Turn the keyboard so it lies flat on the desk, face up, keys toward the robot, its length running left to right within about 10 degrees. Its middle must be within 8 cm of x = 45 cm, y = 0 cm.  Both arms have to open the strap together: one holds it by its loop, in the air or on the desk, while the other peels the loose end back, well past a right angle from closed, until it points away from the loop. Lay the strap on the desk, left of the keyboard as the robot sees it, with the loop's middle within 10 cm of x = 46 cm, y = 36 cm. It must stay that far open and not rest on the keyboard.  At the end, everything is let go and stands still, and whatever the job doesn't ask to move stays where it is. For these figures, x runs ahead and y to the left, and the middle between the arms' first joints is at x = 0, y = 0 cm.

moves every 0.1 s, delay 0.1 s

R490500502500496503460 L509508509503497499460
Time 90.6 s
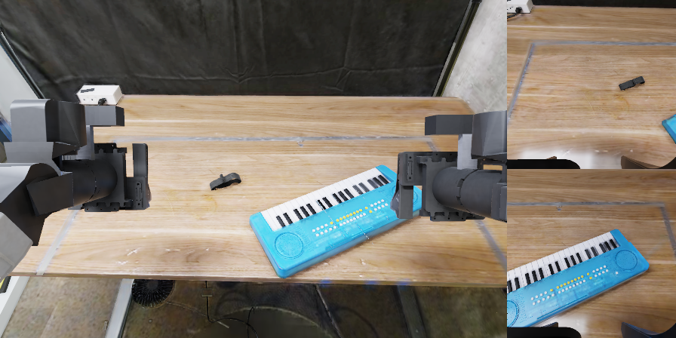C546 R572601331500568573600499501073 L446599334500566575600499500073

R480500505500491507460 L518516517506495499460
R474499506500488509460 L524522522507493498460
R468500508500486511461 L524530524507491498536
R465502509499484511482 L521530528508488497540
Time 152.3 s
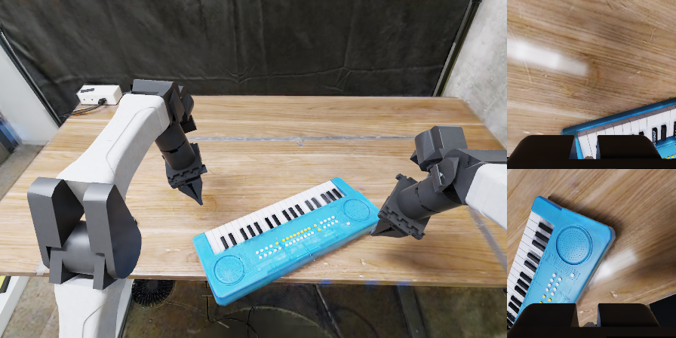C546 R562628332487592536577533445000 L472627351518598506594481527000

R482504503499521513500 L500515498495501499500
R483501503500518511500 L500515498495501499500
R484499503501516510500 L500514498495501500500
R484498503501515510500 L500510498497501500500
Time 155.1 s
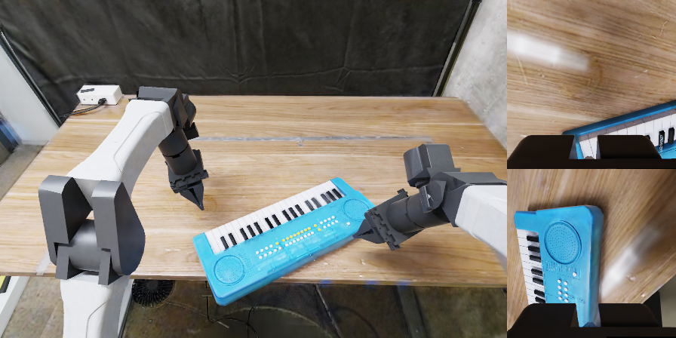C546 R555631333484591539545542421000 L473631351519598501595482527000

hold
hold
R498515503 L498513502497500501500
R497529507 L495527504494500501500
R497542506 L495541504491500502500
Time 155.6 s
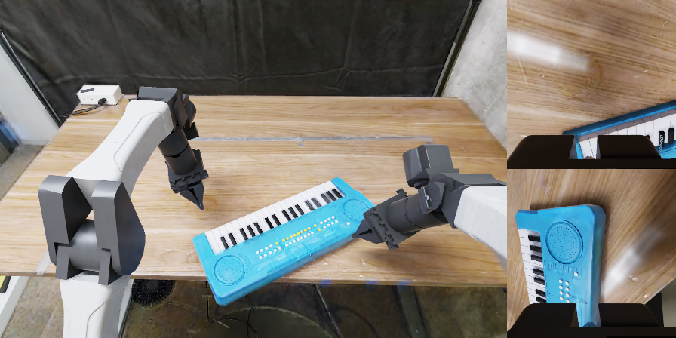C546 R554632333483590540545543421000 L473631351519598501595482527000

R499549507 L496555503488499503500
R500544506 L497554502488500503500
R501534507 L498544501491500502500
R497518516 L501527498494500502500
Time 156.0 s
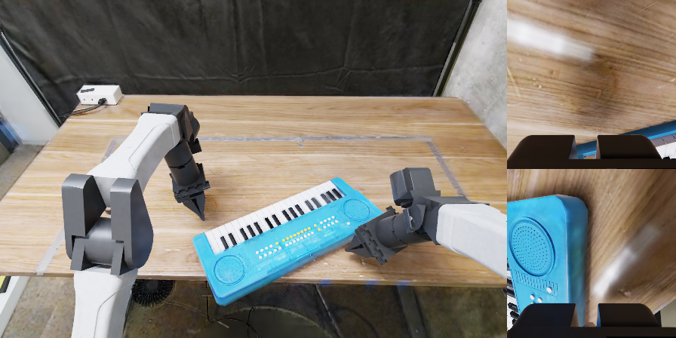C546 R553644332483591537545541420000 L472642350518598492595485528000

R494509522 L503514494495500502500
R491504526 L505510491495500502500
R491499529 L505510487494500502500
R492493532 L503509490495499502500
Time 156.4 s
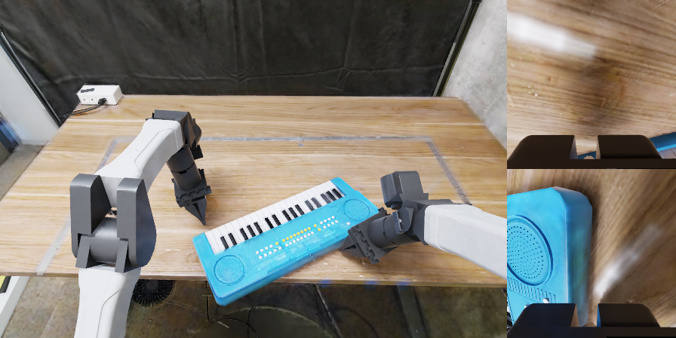C546 R551649336482591537545541421000 L472647350517598488595487529000

R491491533 L503506496497499502500
R489492538502500502500 L500502499499499500500
R488494542501500503500 L497501498498499498500
R486497547500500505500 L493501495497498496500
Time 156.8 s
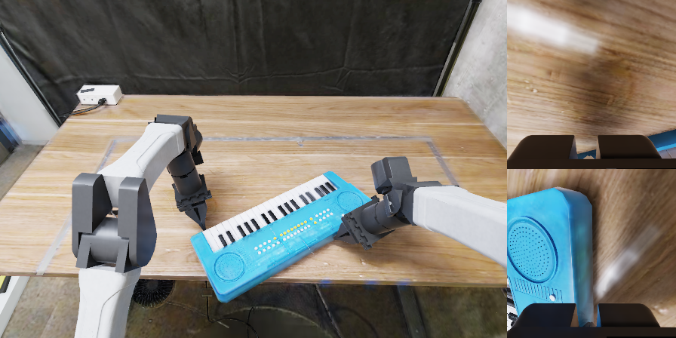C546 R549647342483592536546540420000 L472648348517597485595488530000

R483498549499500507500 L491501492495498494500
R478497549500499508500 L489502490494498493500
R477496544500499508500 L490502489494498493500
R477497537500499508500 L493502488494499494500
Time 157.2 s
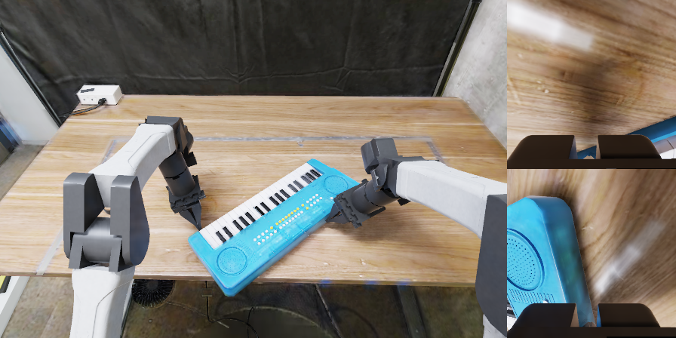C546 R547647353480592533544538419000 L470648347522596484593484532000

R481499526500499507500 L496501489494501497500
R481500520499499506500 L498501490495501497500
R481502517499498505500 L498502490495501497500
R481502518499498505500 L499502489494500497500
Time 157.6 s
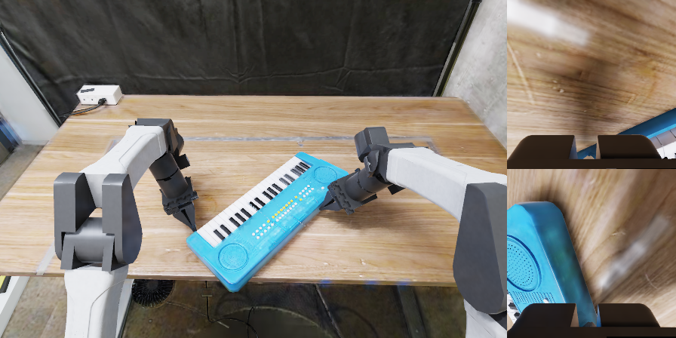C546 R544646361477592532543539419000 L467648346527595483592480535000

R481503517499498505500 L499501488494500497500
R481504516499498505500 L499501488494500498500
R481504515499498505500 L499501487494500498500
R480505515499498505500 L499501487494501498500
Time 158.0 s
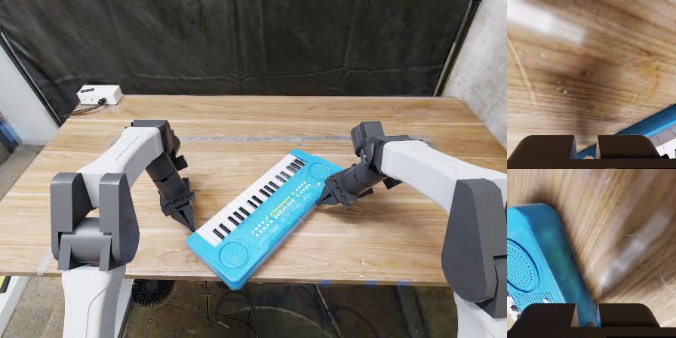C546 R542645364476592531542538418000 L466648346530594482591477535000

R480506515500498505500 L500501487494501498500
R481506512500498505500 L500501487494501499500
R483507510500498505500 L501501488494501500500
R483507509500498504500 L501501488494501500500
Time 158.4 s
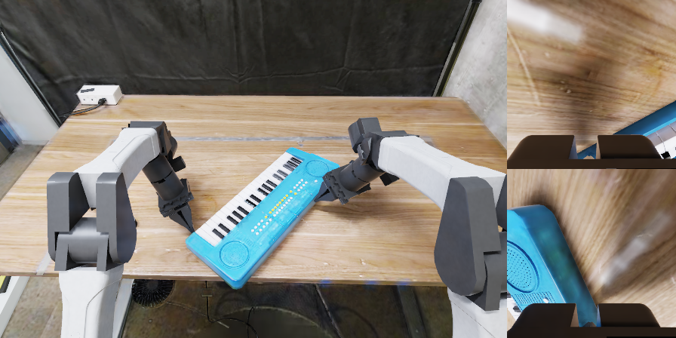C546 R541645366475592529542538417000 L466649345533593482590475536000

R483507509501498504500 L500501488494501501500
R484507509501498504500 L500501488494501501500
R484507509501498504500 L500501488494501501500
R484507509501498504500 L500501488494501501500
R484507509501498504500 L500501488494501501500
R484507509501498504500 L500501489494501501500
R484507509501498504500 L499501489494501501500
R491513512501498504500 L506499493496501500500
R498518516501498504500 L512498497497501500500
R491516521501498504500 L519495491496501500500
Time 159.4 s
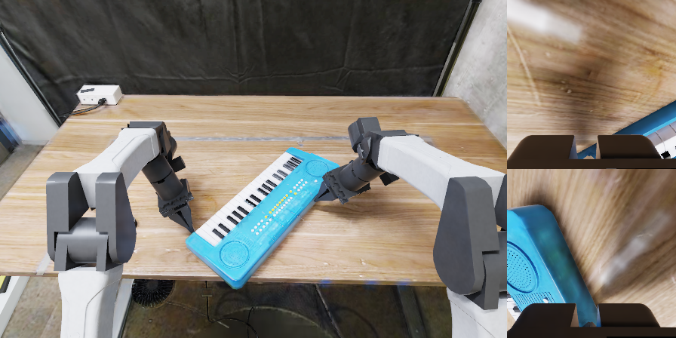C546 R541645366475592529542537417000 L466649345533593482590475536000

R484514526502498504500 L526492485494501500500
R484512526501498504500 L531492476492499498500
R485511524500498505500 L537493468490498496500
R500500500500500500500 L500500500500500500500
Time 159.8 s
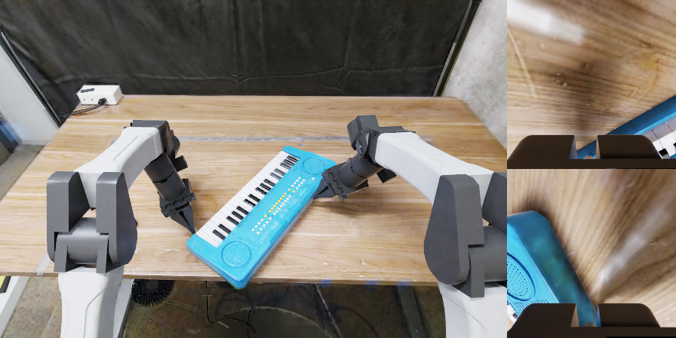C546 R541646369473592527542536417000 L467648344531594482591477535000

R500500500 L500500500
R500501498 L499500507
R500497503 L502504506
R501497504 L501505506
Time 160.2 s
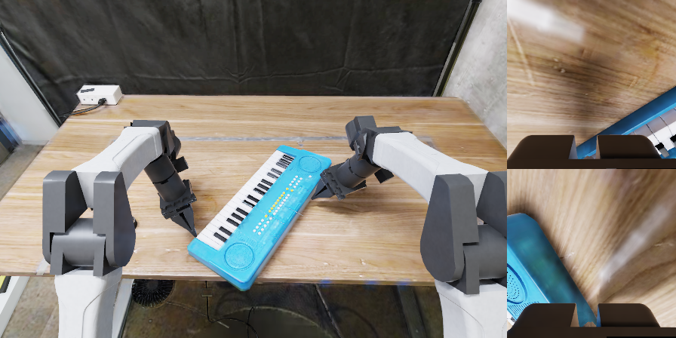C546 R540647370472592526542536417000 L467646342530593481591478536000

R501497504 L501505507
R501497504 L501505507
R501497504 L501505507
R505503511502500502500 L502512512498499496500
R509509518502499503500 L504519516496498493500
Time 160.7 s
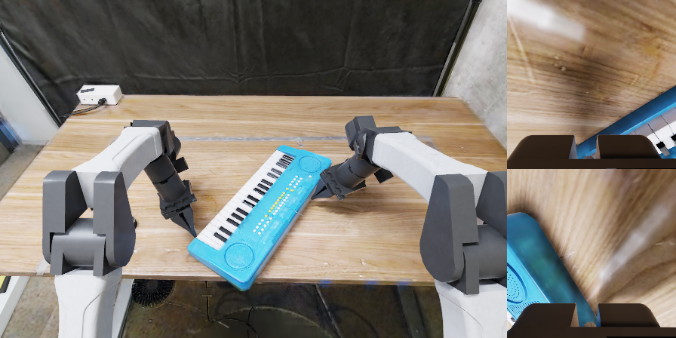C546 R540647370472592526542536417000 L467646342531593481591478536000

R504508521502499503500 L510519511495498493500
R498509521 L513517500495498496500
R493508519 L518509491495499498500
R489506519 L522507487495499499500
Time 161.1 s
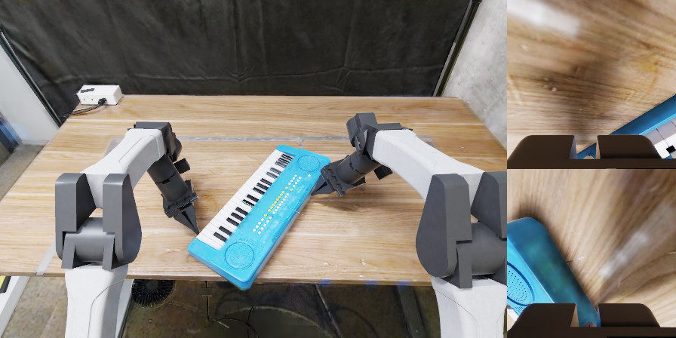C546 R540646372469592526542538418000 L469649345535591479589474537000

R489506521501500502500 L529507480496499499500
R489506521500500503500 L536507473497499498500
R491508518498499504500 L545507466498498496500
R500500500500500500500 L500500500500500500500
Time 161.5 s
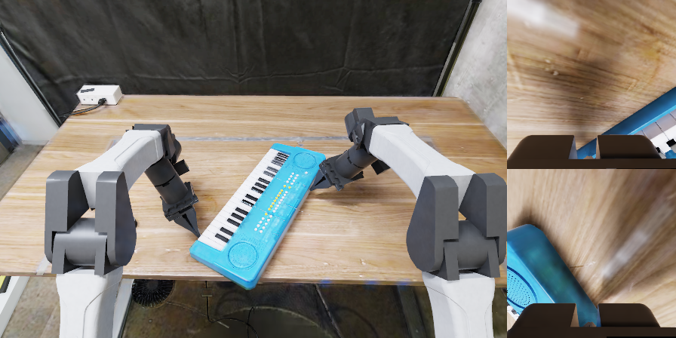C546 R540645377469592525542537417000 L470648342535592481588474539000

R500500500 L500500500
R500501498 L496504513
R499495505 L497510507
R500495505 L497510505
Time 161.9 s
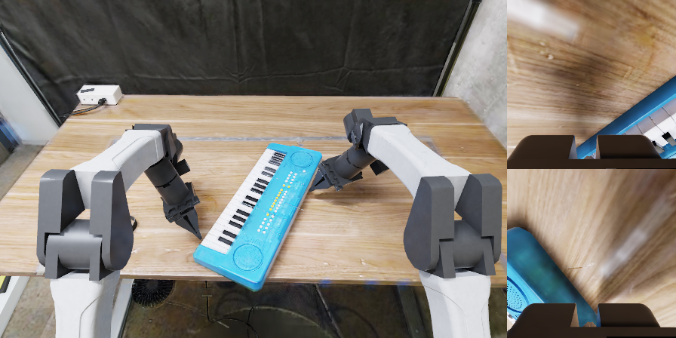C546 R539646376469592524542536417000 L471646340535592481589474538000

R500496505 L498510507
R500496505 L498509508
R500496505 L499509508
R500496504 L499509509
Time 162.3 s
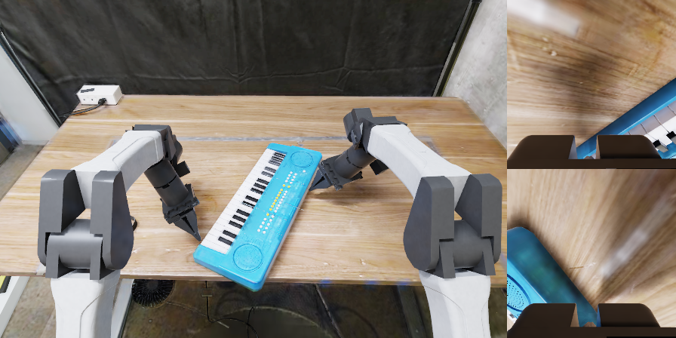C546 R539646376469592524542536417000 L470646339535592480589475538000

R500497504 L499509509
R500497504 L499509509
R500498504 L493512511498498498500
R500497504 L489515513497498496500
R500498504 L489514511497498496500
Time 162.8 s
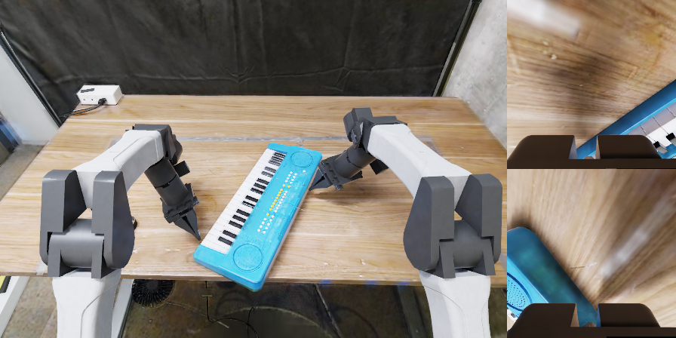C546 R539646376469592524542536417000 L470647341535591480588474539000

R500497504 L492514505498498497500
R500497504 L497512502
R500498504 L501512503
R500497504 L502514503
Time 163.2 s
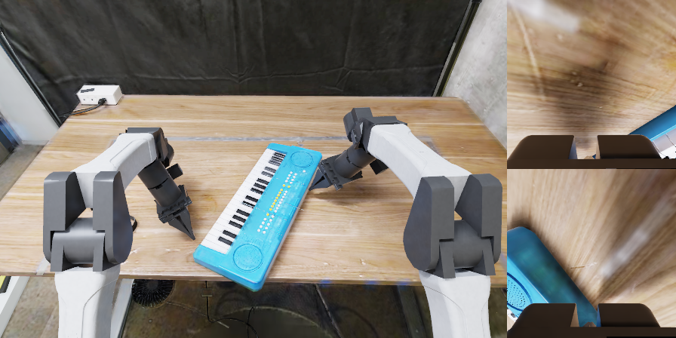C546 R539646376469592524542536417000 L466650342538590478587474542000

R500497504 L505514502
R500497504 L508513501
R500497504 L509511500
R500497504 L507509501
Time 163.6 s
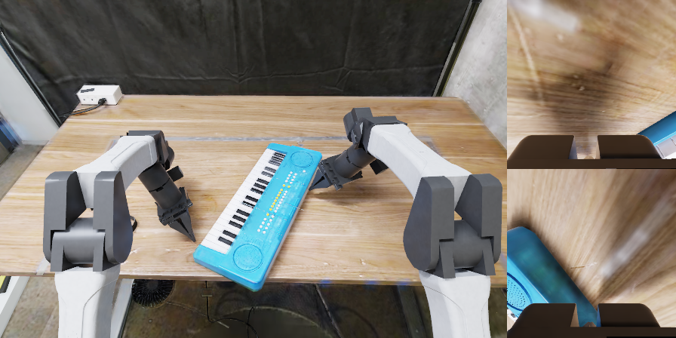C546 R539646376469592524542536417000 L466651342538590478587473542000

R501499502 L506506504
R501503500 L506505504
R501504499 L506505504
R501504499 L506505504
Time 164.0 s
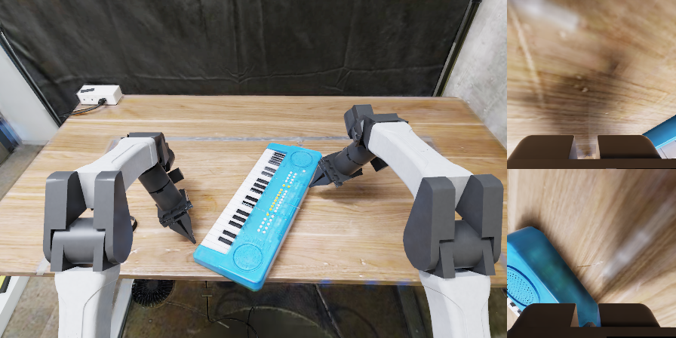C546 R539644377469591526542538417000 L466652341538590477587474542000

R501504499 L506505504
R501504499 L506505504
R501504499 L506505504
R501504499 L506505504
R500504499 L506505504
R500504499 L506505504
R500504499 L506505504
R501504499 L506505504
R500504499 L506505504
R500504499 L506505504
R500504499 L506505504
R500504499 L506505504
R501504499 L506505504
R501504499 L506505504
R500504499 L506505504
R501504499 L506505504
R501504499 L506505504
R501504499 L506505504
R501504499 L506505504
R500504499 L506505504
R508515498497500502500 L510502503
R515526497495499503500 L514500501503500499500
R512525498495499503500 L519499498504500499500
R508523498495499502500 L525499496503501499500
R503515500497499501500 L528497495503501499500
R500500500500500500500 L500500500500500500500
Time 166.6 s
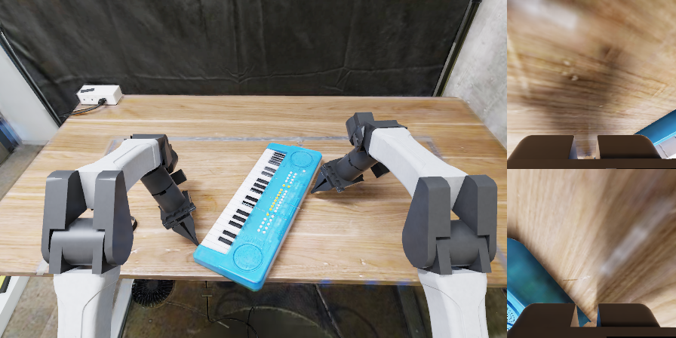C546 R541649377468592522541535416000 L468652339538589477587473542000

R500500500500500500500 L500500500
L498501504
R502501499 L498501504
R502501499 L497501504
R503500500 L496499505
R503498500 L494497506
R503497501501500501500 L492495507
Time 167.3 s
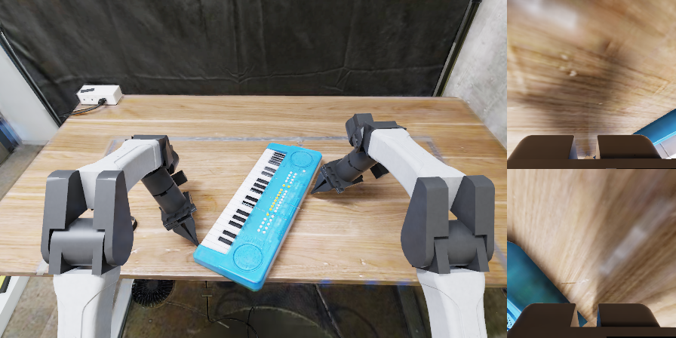C546 R541651377468592522541534416000 L469652339538589477587474542000

R503496501 L490496508
R503496501 L490498506
R501496500 L492501503495493500500
R502496500 L495502500491486500500
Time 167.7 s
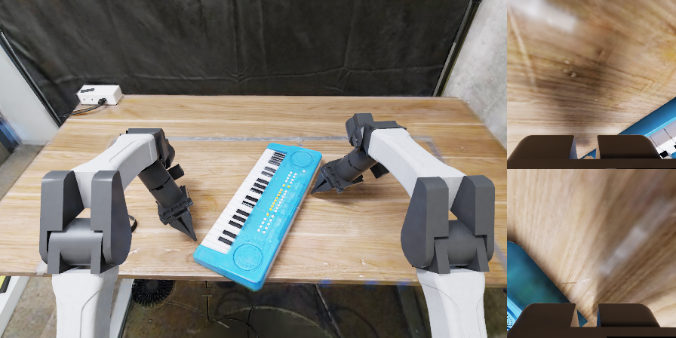C546 R541650377468592522541535416000 L467649341539590479587472542000

R502496500 L497503499488479500500
R502496500 L498503499487475500500
R501496500 L499504498489480500500
R502496500 L500501502494487500500
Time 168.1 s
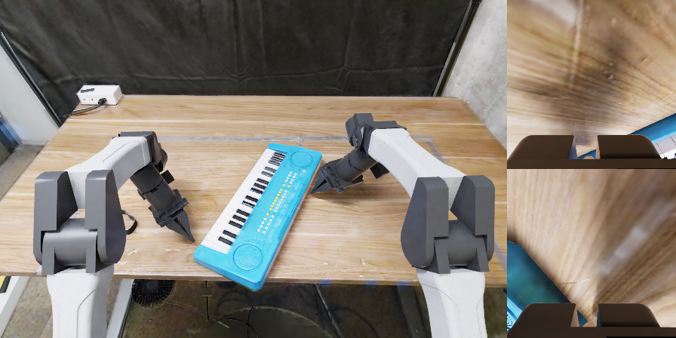C546 R541650377468592522541535416000 L466649340542588477580477556000

R502496500 L502499506499493500500
R502496500 L502498507501496500500
R502496500 L501499506502497500500
R502496501 L500499506
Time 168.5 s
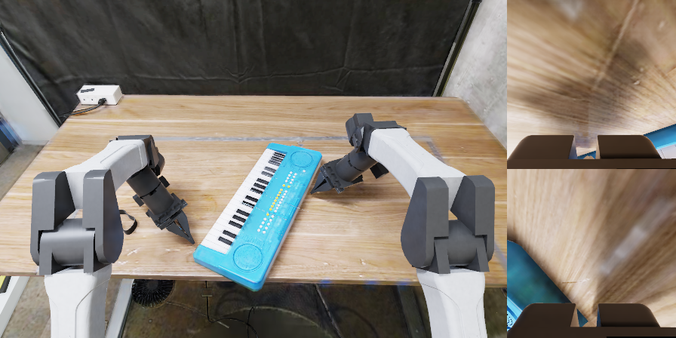C546 R541650377467592522541535416000 L466650339544587475574481564000

R502497500 L500499505
R502497501 L500498505
R502497501 L500498504
R502497501 L500498504
R502497501 L500498504
R502497501 L500498504
R502497501 L500498504
R502497500 L500498504
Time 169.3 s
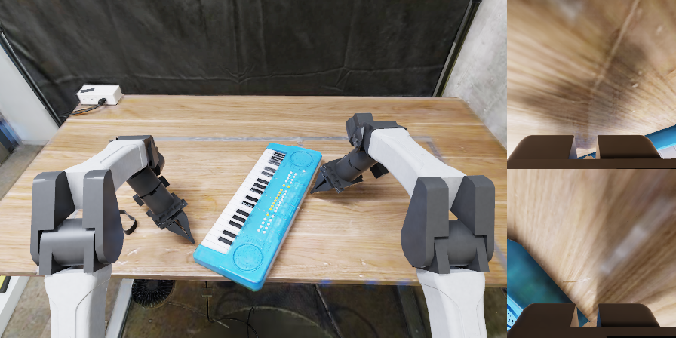C546 R541650377467592522541535416000 L466650339544587476574481565000

R502498500 L500498503
L500497502
L499497502
L499497501
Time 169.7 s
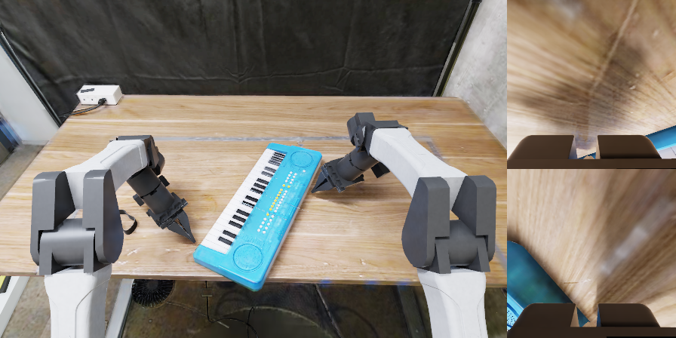C546 R541650377467592522541535416000 L466650340544587477573480565000

L499497501
L499497501
L499497501
L499497501
L499498501
L499498501
L499498501
R499498500500499501500 L506495497
R498497500 L512493492
R497498500 L519492489500500499500
R497501500 L522492491
R496503500 L528493492
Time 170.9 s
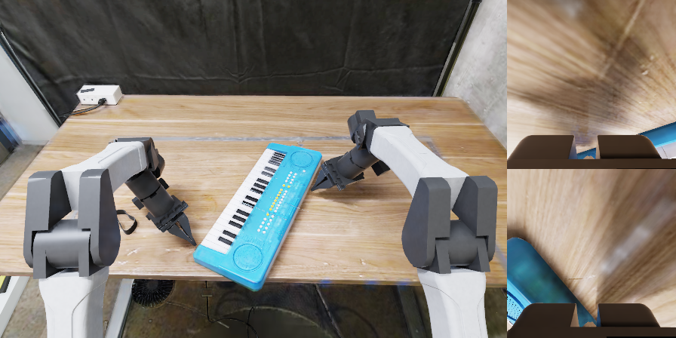C546 R541648378466591523541536417000 L468649337544586476572481567000

R494504501 L530494491
R494504504499499501500 L533496486501499498500
R495507505499498502500 L538498481501498496500
R494510506499498503500 L545501476501497494500
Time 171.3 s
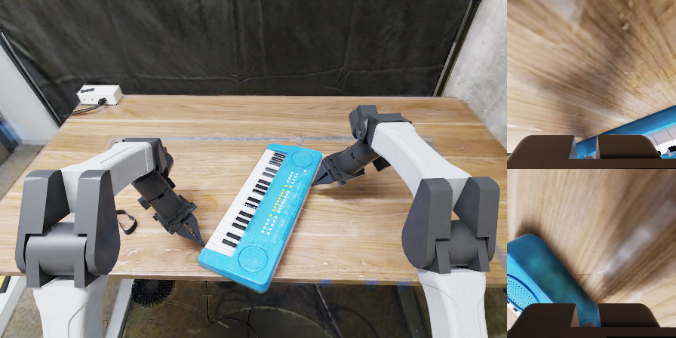C546 R541645379466591525541538417000 L473647335544587480572479566000

R491514507500498505500 L551501475502496492500
R491518504499498504500 L544502482501497493500
R490520506500498505500 L546503484502497492500
R488520509502498505500 L548501486503496491500
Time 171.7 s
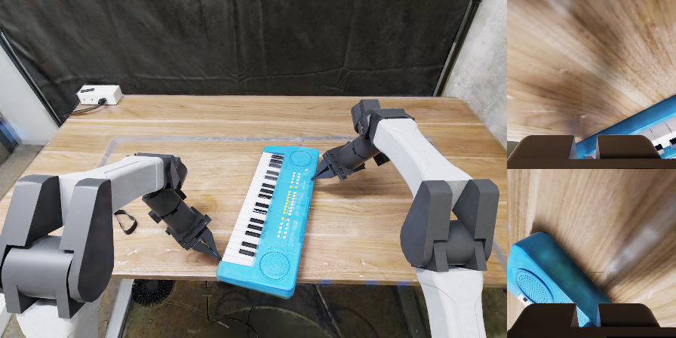C546 R541642382463588528541543420000 L484646327548586484568475569000

R489521508501498504500 L542501487503496492500
R490522509502498504500 L547501486504496493500
R500500500500500500500 L500500500500500500500
R500500500500500500500 L500500500500500500500
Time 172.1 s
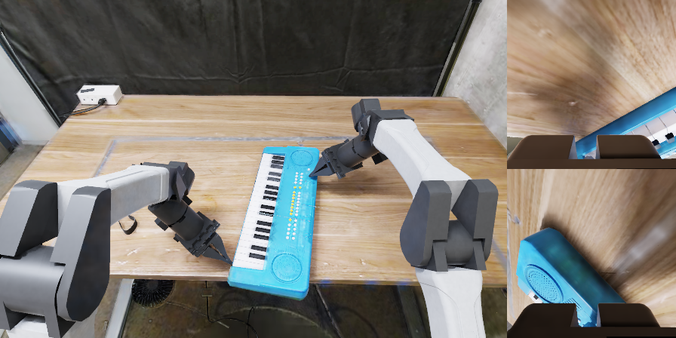C546 R539641384459586531541547422000 L489646324551585488565471571000

R499502498 L494498507
L496505504
L499507499
L500507498498502501500
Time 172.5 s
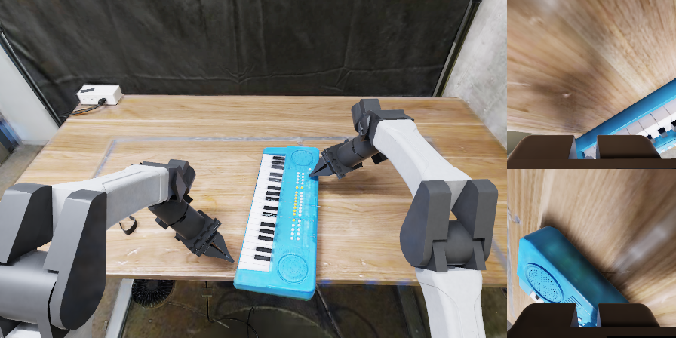C546 R539641384459586531541548422000 L490644325552585491564469570000

L500507498498502501500
R512501498498501501500 L498508493500501501500
R524500497497502502500 L495510488503500501500
R535501496496503503500 L493510482505499501500
R542503496497504504500 L493506484508499500500
R530518496495503504500 L493503490512498500500
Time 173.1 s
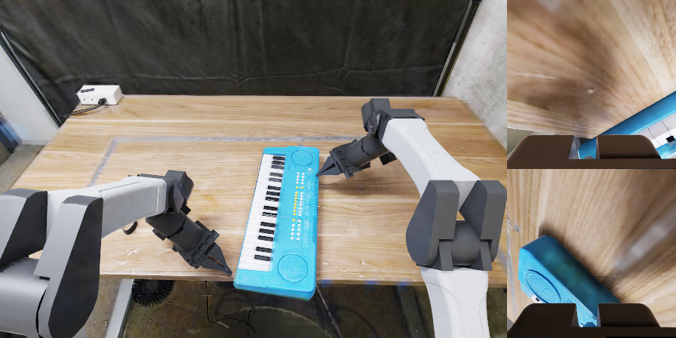C546 R546640384458585531538547420000 L489647318552585490564469571000

R514532495493502504500 L493504494513498500500
R499536494492500504500 L493505494512497501500
R492540493492499504500 L493506494512497501500
R485536496494499503500 L493507493512497501500
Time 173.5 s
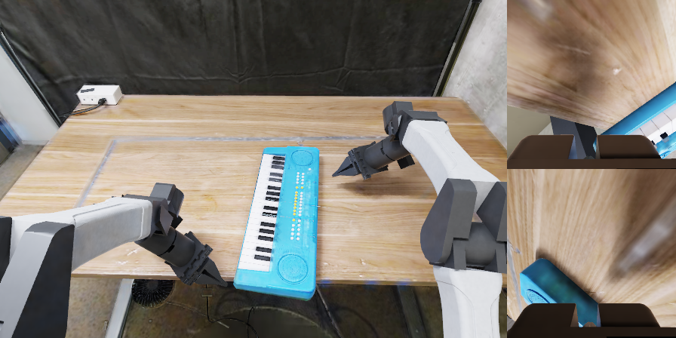C546 R555641384458585531533547418000 L487647313553585500562461569000

R480532498495499503500 L492507493511497501500
R473525501496499503500 L492507493511497502500
R469521504496499503500 L492507494511496502500
R467519504497500503500 L494506498508497502500
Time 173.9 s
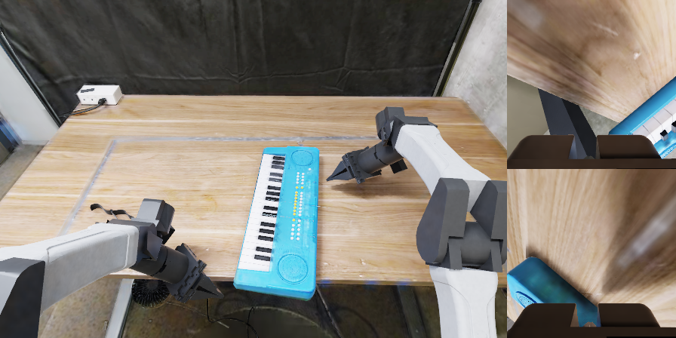C546 R550644383456585529533546417000 L485649307554584510559454566000

R467518506498501503500 L495505504506498502500
R466517508501498503500 L496504508504499503500
R457517511505495504500 L496504507502499503500
R445518514510491505500 L496505503501499503500
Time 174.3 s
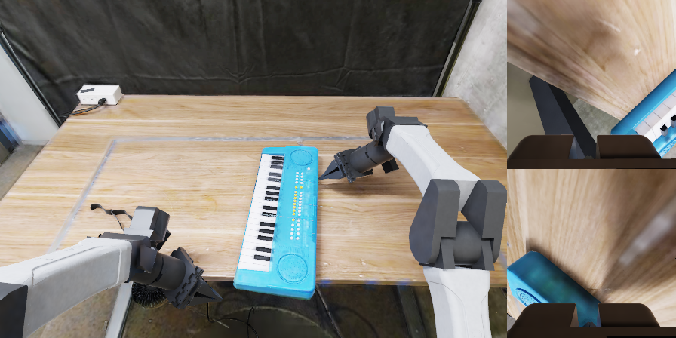C546 R546644385455584530531546417000 L485649307554583515558450564000

R434519515513488506500 L497505502
R429522512513487506500 L497505502
R426527507511486506500 L496505502
R430530502508487505500 L496505501499499503500
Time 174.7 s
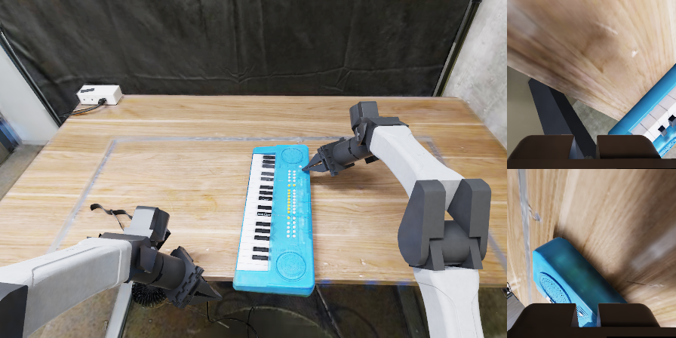C546 R532641390449577539537560429000 L485649307554582516558449564000

R442532501506489503500 L496505501499499503500
R464533500502494502500 L496505501499499503500
R471530500502496500500 L497505501499499503500
R472530499501497498500 L497505501499499503500
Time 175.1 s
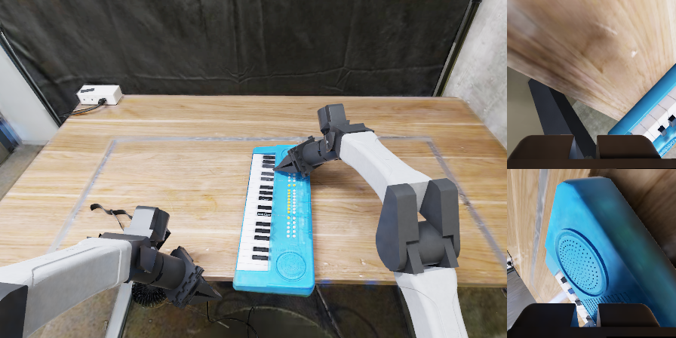C546 R514641391442571540542568440000 L485649307554582516558449564000

R472527500502497498500 L496505501499499503500
R478527500500498498500 L496505501
R481527500500499497500 L496505501
R486525502500501497500 L497505501
